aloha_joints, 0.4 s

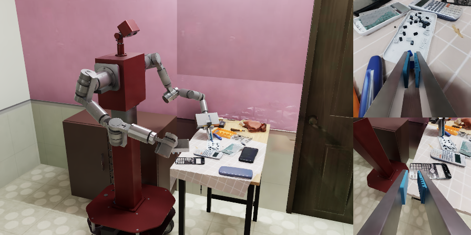R joints 158 -67 20 25 -59 93 -113, 423 -238 99, -21 76 -61, 95 30 4, 16. L joints -107 -72 127 -93 -45 51 30, 502 171 18, 40 -64 -66, -85 -52 -1, 7. Camera 956 -1674 842, -32 88 -34, 94 35 0
[-1.859, -1.263, 2.214, -1.621, -0.786, 0.894, 0.520, 0.10, 2.757, -1.161, 0.355, 0.440, -1.028, 1.625, -1.969, 0.21]

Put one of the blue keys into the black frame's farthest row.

[-1.951, -1.315, 2.275, -1.777, -0.702, 1.088, 0.290, 0.00, 2.765, -1.171, 0.349, 0.417, -1.028, 1.631, -1.973, 0.18]
